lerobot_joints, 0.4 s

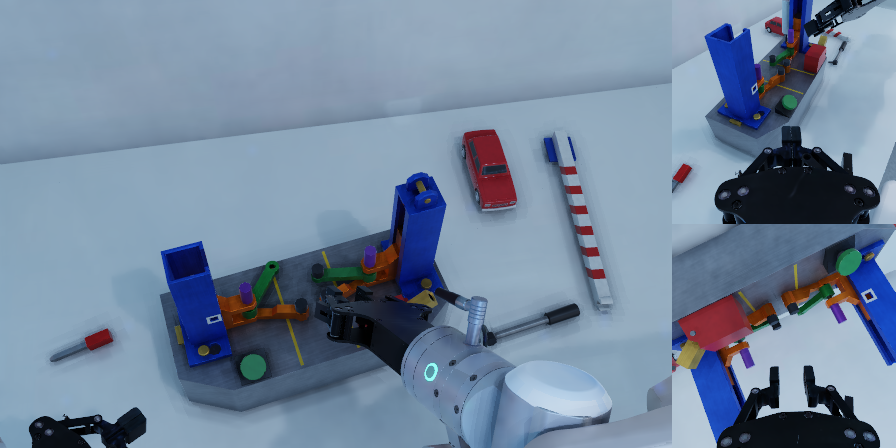R joints 91 29 -106 -113 -50 20 56, 480 36 161, 72 33 -61, -9 92 39, 22. L joints -98 90 130 -112 -68 -18 -24, 395 224 157, 59 -76 -27, -79 -62 1, 0. Camera 193 86 731, 54 -7 -84, -13 -99 0
{"right_j1.pos": 91.0, "right_j2.pos": 29.0, "right_j3.pos": -106.1, "right_j4.pos": -112.7, "right_j5.pos": -49.5, "right_j6.pos": 20.2, "right_j7.pos": 55.8, "right_grip.pos": 31, "left_j1.pos": -97.7, "left_j2.pos": 89.6, "left_j3.pos": 130.4, "left_j4.pos": -112.4, "left_j5.pos": -67.7, "left_j6.pos": -18.0, "left_j7.pos": -24.5, "left_grip.pos": 0}

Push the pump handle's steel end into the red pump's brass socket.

{"right_j1.pos": 89.5, "right_j2.pos": 40.2, "right_j3.pos": -98.6, "right_j4.pos": -112.5, "right_j5.pos": -33.0, "right_j6.pos": 14.3, "right_j7.pos": 52.7, "right_grip.pos": 33, "left_j1.pos": -97.6, "left_j2.pos": 89.6, "left_j3.pos": 130.4, "left_j4.pos": -112.4, "left_j5.pos": -67.7, "left_j6.pos": -18.0, "left_j7.pos": -24.5, "left_grip.pos": 0}
